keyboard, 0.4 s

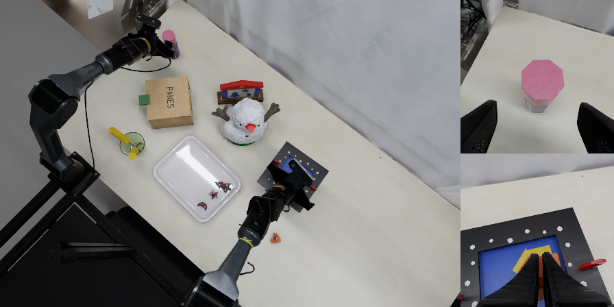R 205 1070 196, 54 69 48, 66 0 -75, 3. L -232 1127 665, 26 77 59, 91 0 -40, 70. Camera 1273, 0 97 24, 100 0 0

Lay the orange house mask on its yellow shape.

R> x3
